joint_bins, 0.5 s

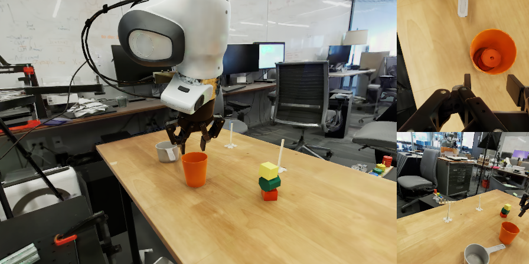R joints 6 1 1 -149 52 150 66, 452 104 135, 12 42 -90, 97 -26 1, 50. Camera 198 -342 337, 50 81 -30, 84 -54 -5

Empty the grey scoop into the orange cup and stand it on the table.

131 128 125 128 126 127 130 144
